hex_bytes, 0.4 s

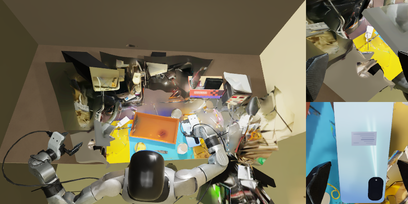R 226 1081 282, -5 97 24, 98 0 21, 82. L -351 852 191, 45 58 68, 85 -5 -53, 82. Camera 1113, 0 92 40, 100 0 0

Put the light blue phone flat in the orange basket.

7C27F58B680F800824000800800800800800800000
